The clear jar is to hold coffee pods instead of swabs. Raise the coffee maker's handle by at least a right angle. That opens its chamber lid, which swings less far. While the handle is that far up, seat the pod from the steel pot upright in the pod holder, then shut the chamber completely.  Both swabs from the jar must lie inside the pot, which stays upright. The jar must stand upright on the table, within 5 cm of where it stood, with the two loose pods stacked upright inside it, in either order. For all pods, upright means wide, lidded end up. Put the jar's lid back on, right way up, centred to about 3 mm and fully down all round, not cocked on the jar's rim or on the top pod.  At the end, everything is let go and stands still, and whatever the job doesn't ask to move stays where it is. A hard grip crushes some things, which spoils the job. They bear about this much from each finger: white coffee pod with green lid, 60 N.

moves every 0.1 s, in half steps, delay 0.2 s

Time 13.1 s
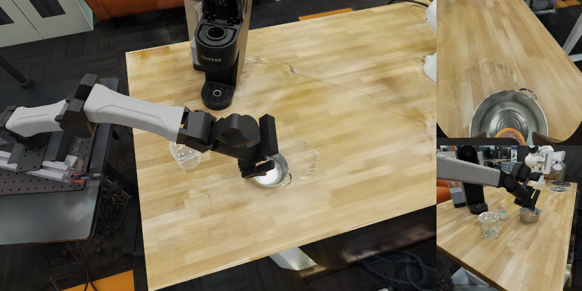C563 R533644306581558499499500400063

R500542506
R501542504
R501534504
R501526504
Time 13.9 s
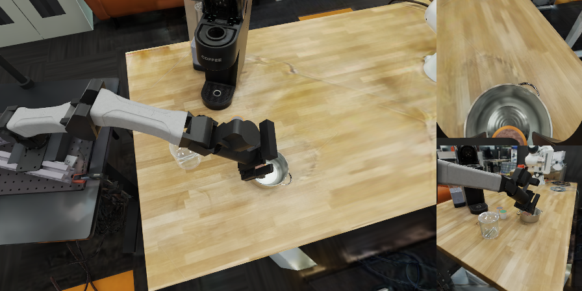C563 R533648306580560499498500400063

R500516503
R499516501
R499512501
R497508500
R497508500
R497508500
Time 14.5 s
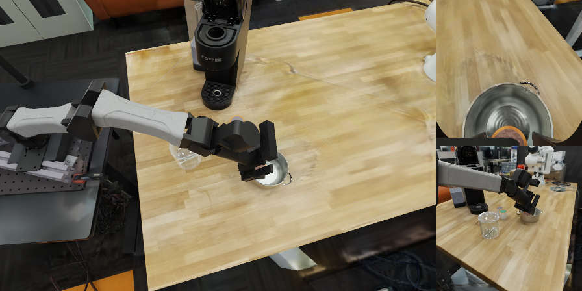C563 R533649305580560499498500400063

R499508501
R497506500
R497506500
R497506500
R497506500
R499506501
R497506500
R497506500
R497506500
R497506500
R497506500500500503495
R497506500500500503495
R497504503501500501490
R496500501501500501490
R496500501501500501495
R496500501501500501490
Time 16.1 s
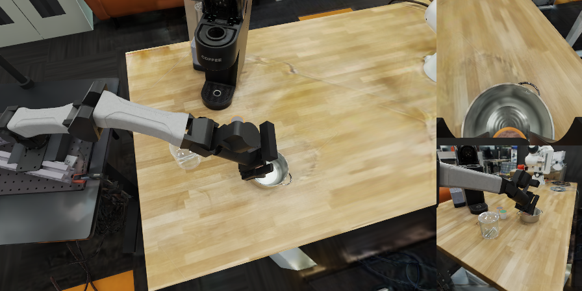C563 R533650305580560499498500400051

R497500503501500501495
R496500501501500501495
R496500501501500501490
R497500500500500503495
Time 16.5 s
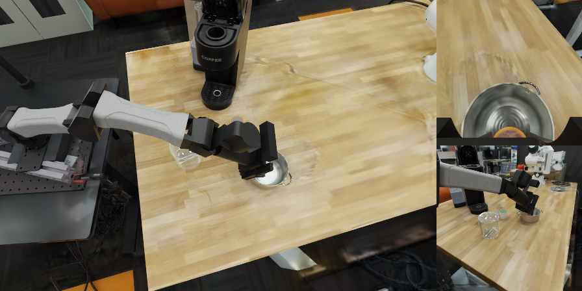C563 R533650305580560498498500400047

R497500500500500503495
R497500500500500503495
R497498500500500503505
hold
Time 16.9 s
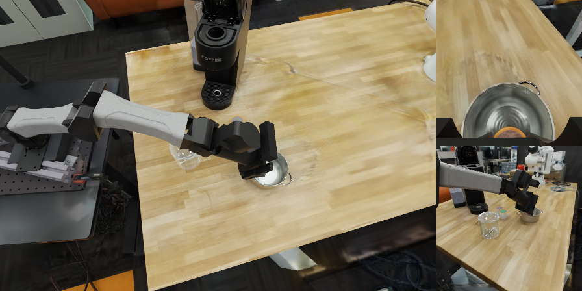C563 R533650305580560498498500400046

hold
R504482499499500496500
R510464499499500490500
R513434498498500484500
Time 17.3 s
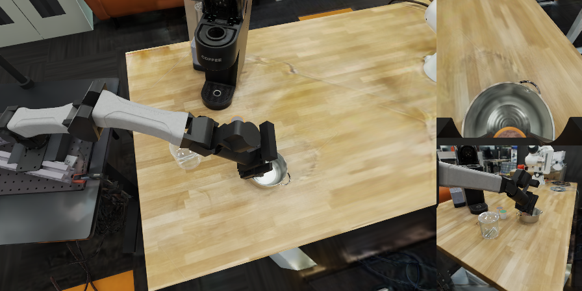C563 R532650306579562499498500400046

R516402498497500480500
R516356498496500473500
R520358497497500472500
R524316496496500465500
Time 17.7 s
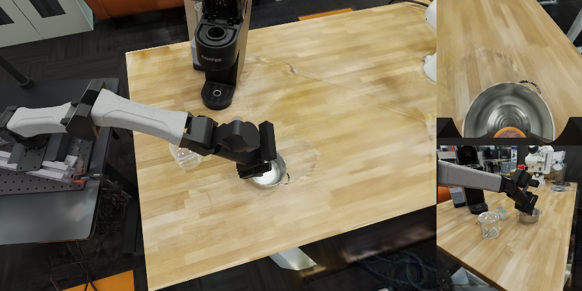C563 R531650306578562499498500400046

R528332497496500465500
R525314500495498462500
R523346500496498468500
R518324501494498463500
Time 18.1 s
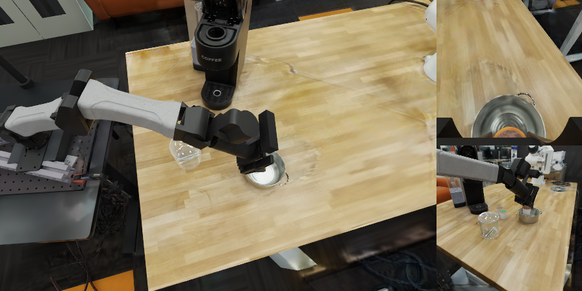C563 R532638306582558498498500400046

R517348503496498468500
R503322517497492466500
R502342516497492469500
R490322530498486467500
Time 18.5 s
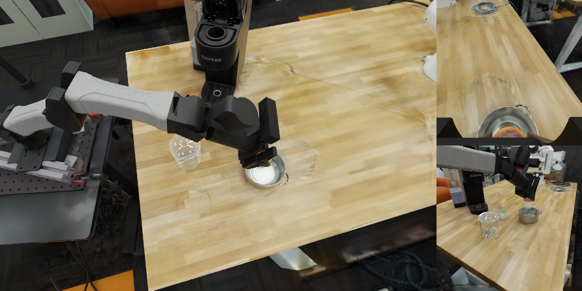C563 R533627305585553498498499400046

R499348527497488469500
R481350548498478473500
R464348568498470476500
R468370561498472479500
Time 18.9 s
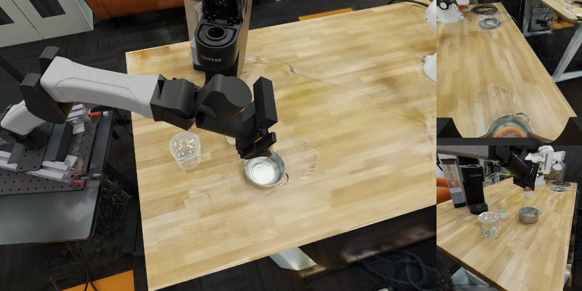C563 R531614307588548500500499400046

R457358575498466479500
R444352588498460479500
R450380571497466483500
R443374581500462483500
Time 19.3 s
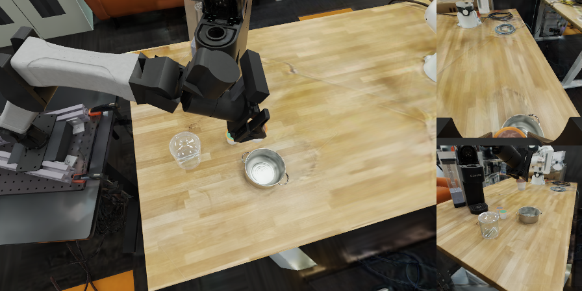C563 R525604315588547511512500401046

R436368588500458483500
R429382592500458489500
R430384594500460486500
R436390591500462486500
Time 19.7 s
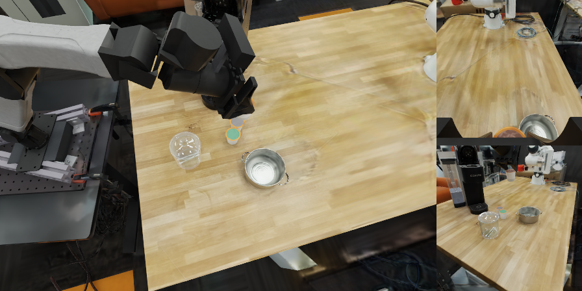C563 R516593326585547525527502404046

R455410565500472486500
R457418564500472486500
R458416568498472484500
R455406577498470482500
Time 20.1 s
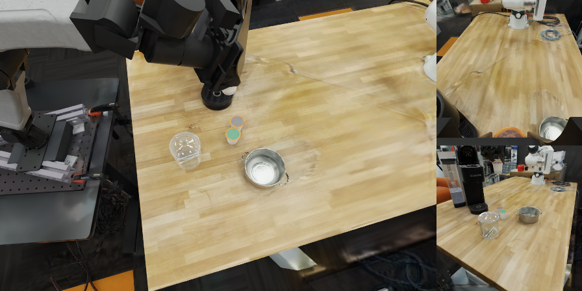C563 R508586337579549538541504409046

R454394592500468477500
R454390598501468476500
R458392588501472476500
R464402585501472476500
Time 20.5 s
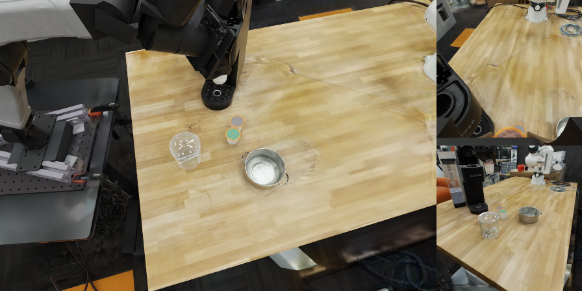C563 R502586348571553547552506415046

R468412578501474479500
R469420571501478479500
R476426558501482479500
R482438550501484482500
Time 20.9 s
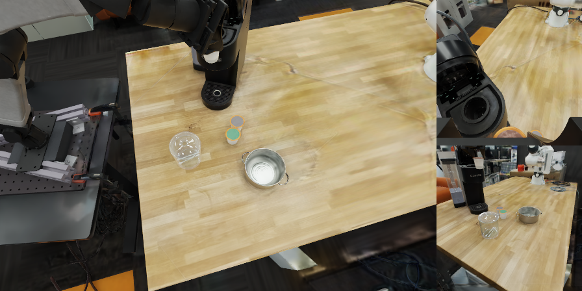C563 R497582361566552555561505421046

R486438540503486480500
R490434535503486480500
R493440533503488480500
R496442533504488482500
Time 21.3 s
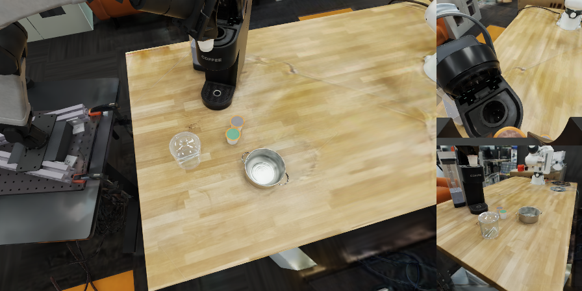C563 R494580368562553558566505425046

R497454531504488482500
R497460531504488484500
R497462531504488484500
R500462528504490484500
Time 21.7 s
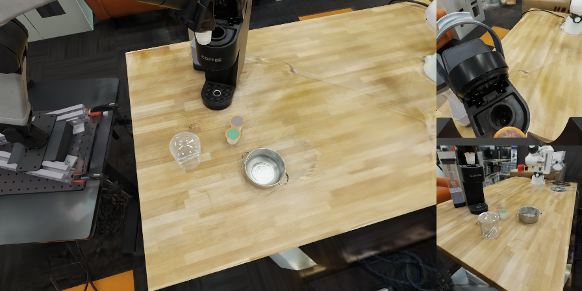C563 R493577371561552560568504427046

R503460523504490484500
R504460518504492484500
R506460514503494483500
R506462514503494483500
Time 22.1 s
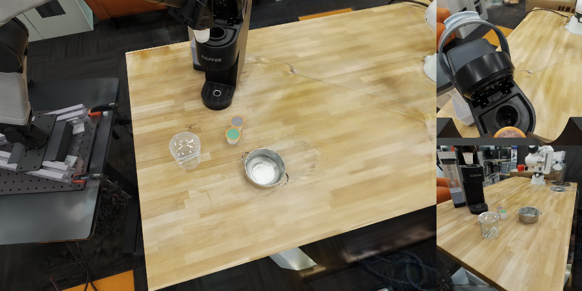C563 R492578373560552561569504428046

R506462514503494483500
R507462513504494484500
R507464510504496484500
R506466506504498487500
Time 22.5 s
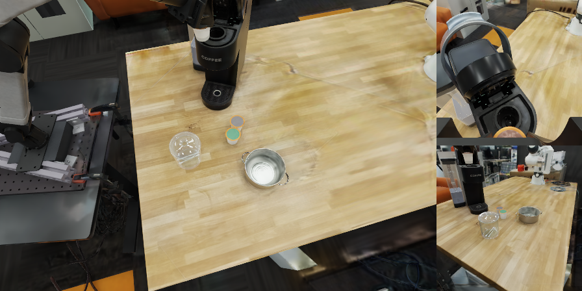C563 R492577374559552562570504429046

R503476503503498491500
R499484499
R496486499
R497488497
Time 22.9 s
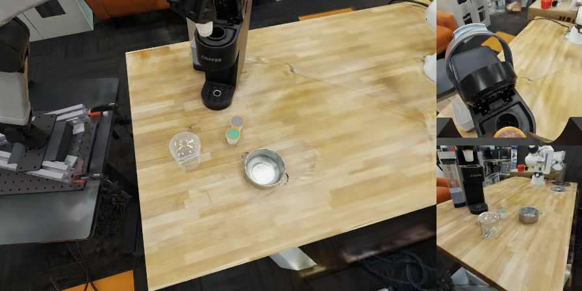C563 R493575375561548563572501430046

R497490497
R497492497
R497496497
R497498497
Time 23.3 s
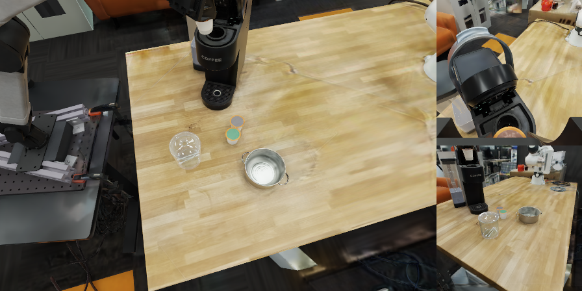C563 R493573375561547564572501431046

R497500497
R497502497
R497502497
R496502499
R496502499
R496502499
R497504497
R499506499
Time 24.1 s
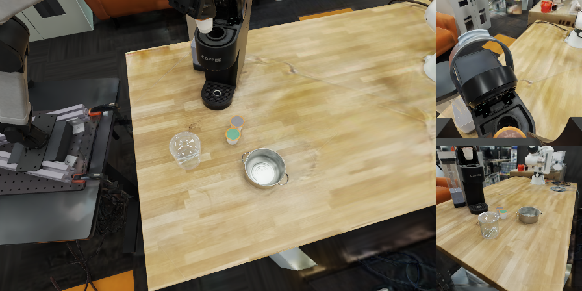C563 R493572375561547564572500431046

R500506500
R500508500
R500506500
R501506501
R501506501
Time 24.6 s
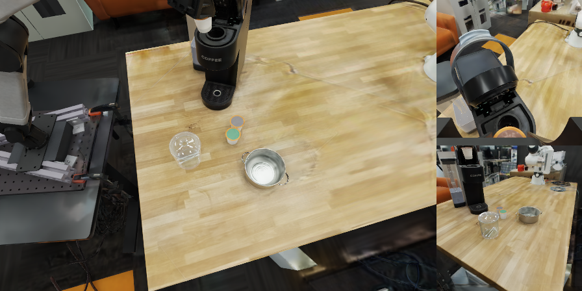C563 R493572375561547564572501431046

R510508513500500497500
R519512524
R524516532501502493500
R530516538501502493500
R536520532501504493500
R536520524503504494500
R537522517501506496500
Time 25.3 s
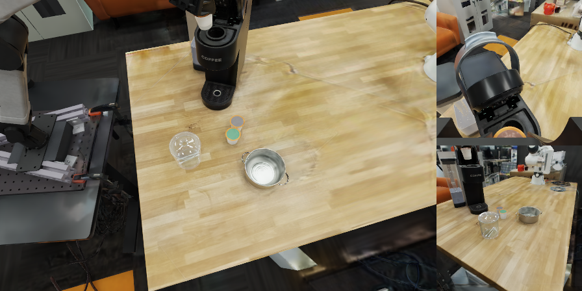C563 R493573379561545565573499432046

R537532514501506499500
R535544512500506503500
R534550514500506506500
R533552513499504507500
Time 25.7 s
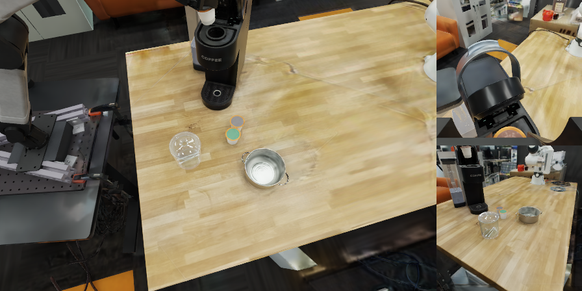C563 R494571381563542566573497432046

R528548511500504506500
R526538511499504504500
R521528510
R521526507
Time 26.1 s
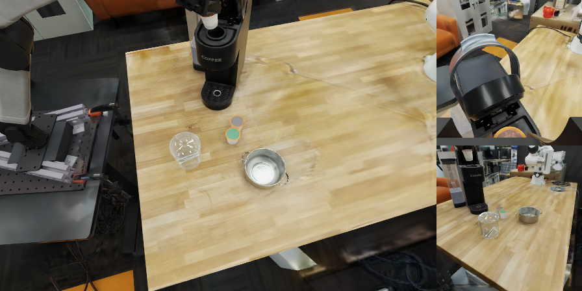C563 R496575381562544565573498432046

R521524507
R521524507
R518522507
R513514504
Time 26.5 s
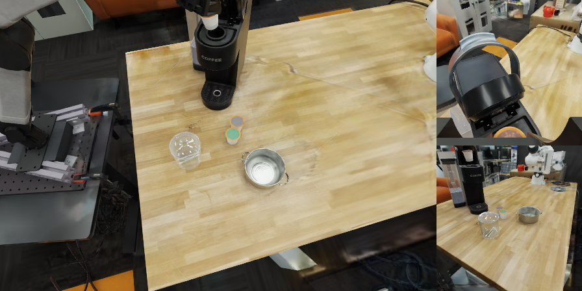C563 R497576382562544565573498432046

R507502501
R503492500
R501490499
R500492500
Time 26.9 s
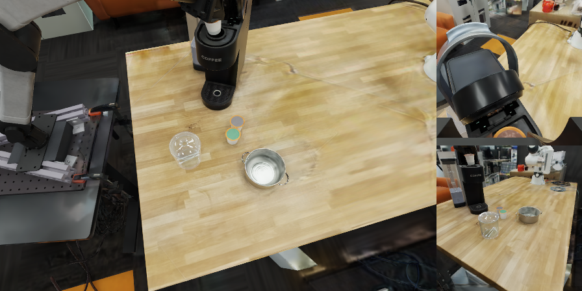C563 R498579382562546564572499431046

R499494499
R499494499
R497496500
hold
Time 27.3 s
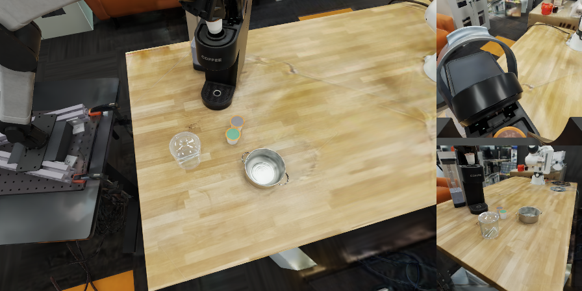C563 R499578382563545564572498431046

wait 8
R500510500
R501520501499500504500
R504528501
R506532503499500507500
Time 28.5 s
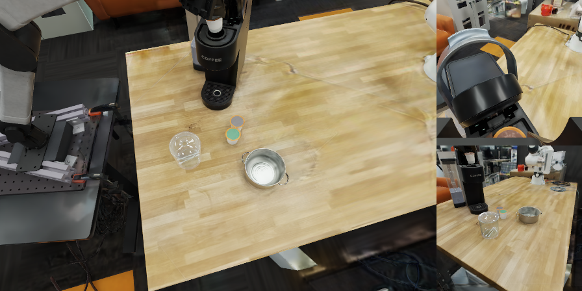C563 R499578382563545564572498431046

R507540504497500509500
R509546506496500507500
R509552506494500509500
R509554506494500509500
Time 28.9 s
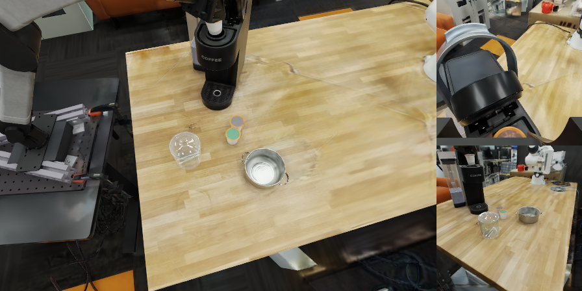C563 R499580383562546564572499431046

R509554506494500509500
R509550503494500509500
R510550501493500507500
R509550503493500507500
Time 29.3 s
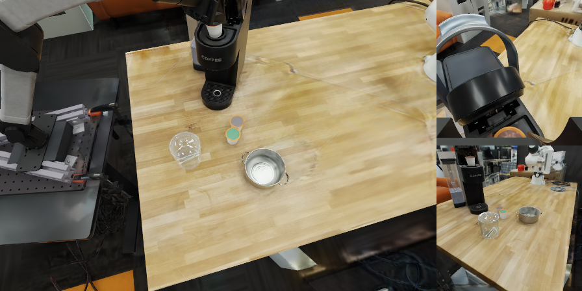C563 R499582383561547563572500431046

R509548503493500507500
R506546503493500507500
R506542503493500507500
R504538501494500506500
